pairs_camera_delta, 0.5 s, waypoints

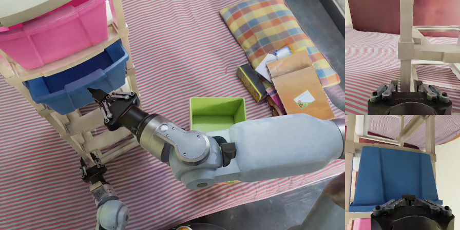R -184 -55 658, -77 -46 44, -61 72 -32, 0. L -337 154 1144, -49 -59 64, 85 -48 22, 33. Camera 1241, 0 -40 -91

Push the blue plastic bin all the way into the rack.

R: position x=-6 y=-5 z=+4 | L: position x=+0 y=+0 z=+0 rotation rx=+0.0 ry=+0.0 rz=+0.0 grip=+1
